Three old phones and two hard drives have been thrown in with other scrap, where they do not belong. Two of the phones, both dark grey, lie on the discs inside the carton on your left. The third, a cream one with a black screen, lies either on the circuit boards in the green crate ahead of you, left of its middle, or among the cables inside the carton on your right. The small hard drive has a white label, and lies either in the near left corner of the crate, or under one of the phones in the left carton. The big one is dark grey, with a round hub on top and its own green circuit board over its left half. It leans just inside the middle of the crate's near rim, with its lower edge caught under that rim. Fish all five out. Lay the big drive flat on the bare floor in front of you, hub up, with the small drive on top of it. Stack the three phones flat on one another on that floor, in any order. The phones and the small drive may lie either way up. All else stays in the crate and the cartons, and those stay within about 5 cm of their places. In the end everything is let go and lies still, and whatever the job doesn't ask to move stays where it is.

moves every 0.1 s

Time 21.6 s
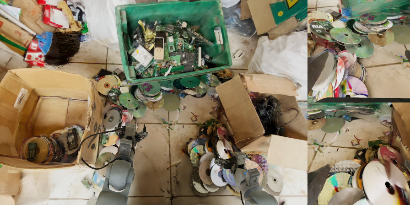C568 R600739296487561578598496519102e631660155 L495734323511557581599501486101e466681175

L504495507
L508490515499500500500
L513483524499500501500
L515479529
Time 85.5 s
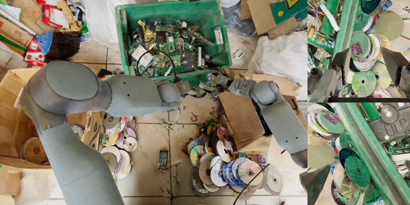C568 R581724379442564551523453585100e652671255 L533714360514584553538545419042e459591293

R499490522502494496484 L501488536504510509494
R500489521503495496488 L500488534504508508500
R500489520502496496474 L501488534504508508493
R499490519502495495477 L502489532503509508493
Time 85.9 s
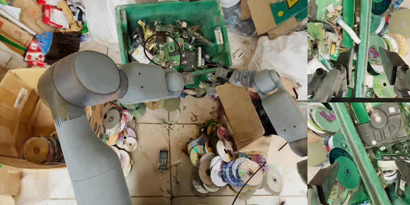C568 R581720387442565549514449585074e650667263 L534710371511583555520552417034e469585295

R498489519503495496484 L502488532503507507495
R500494511501498498495 L500491521502503504500
R500496508500499498476 L501493516502503503494
R499496508501498497477 L501495515502505504494
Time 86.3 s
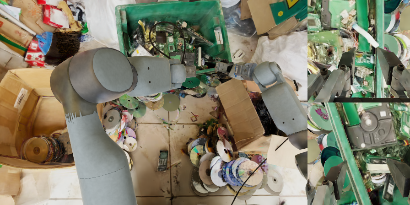C568 R581717391443566548509447584058e648665268 L534708378510582556512555417030e475583296

R498494509501497498484 L502494516502505503500
R498496507501498498500 L501494514501503503500
R500497506 L500494512501502503500
R499497504500499499500 L502494511502502502500
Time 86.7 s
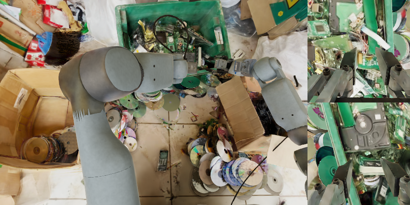C568 R580715394443567547505445584042e646663272 L535706384509582557505556418026e479582297

R499498505500499499500 L501496510501502502500
R499498505501498498500 L501497509501503502500
R499498504 L501496509501503502500e498504501
R499498502 L500497506e496505501
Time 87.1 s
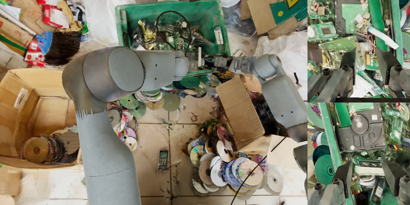C568 R580714396444568547503445583042e645662274 L535705387509582557500557418026e480583297

L501498503
hold
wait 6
R498505504 L499506504
R496511507 L499512507
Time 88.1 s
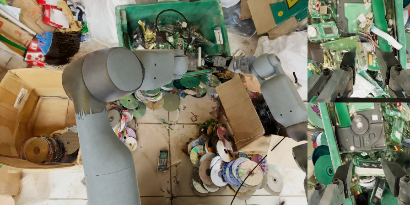C568 R579715397444568547502445583042e644662275 L535706388509581557501557418026e479585298

R494515510500499499500 L500519509500499499500
R494517512 L500521510e500524506
R494517513 L499521511e499526506
R494519512 L499521512
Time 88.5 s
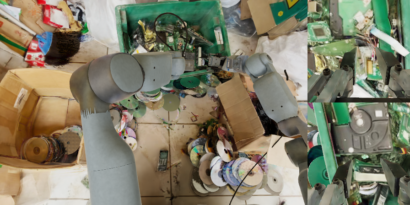C568 R576722401444569546501445583042e638662279 L534714392509581557501557418026e480593300

R495517511 L499518511
R496514509 L500515510
R498510508 L500512507e499517502
R498508506 L499510506e496516501
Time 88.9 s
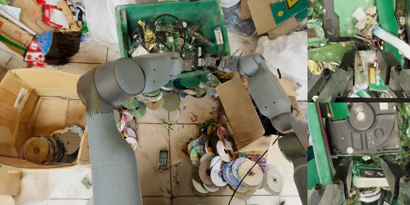C568 R574727404444569546501445583042e633661282 L534719396509581557501558418026e481599301

R498505504 L500507503
R499503503 L500504503
R494500501 L507502502
R489498499 L514502502
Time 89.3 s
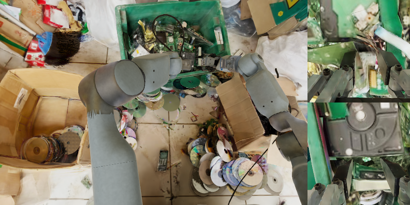C568 R573728405444569546501445584042e631661283 L534721397508581558502558418026e481602301

R483495497 L520501500e506510502
R479493496 L521500499e505511501
R474491495 L527499498
R470490494500497502500 L533498497499502497500
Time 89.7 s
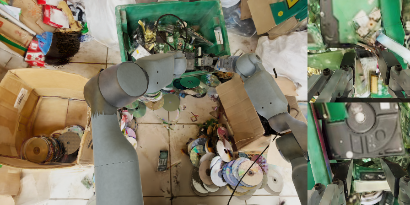C568 R572728405448571548503446584042e631662282 L535722398504582557503557418026e483605302

R469490494501496502500 L533497496500503496500
R469490494501495503500 L534497495500504495500
R469488494503495504500 L534496494502505495500
R470487494505496504500 L534494494504505496500
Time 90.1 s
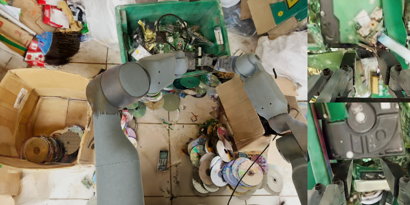C568 R572728405449571548503446584041e632662282 L535722399503582558503558418026e484606302

R470485494508496504500 L534493494506506496500
R469484494509496505500 L534492493507507496500e495505500
R469480494510496505500 L534489493508507497500e494504499
R470477495511497505500 L534486494509507496500
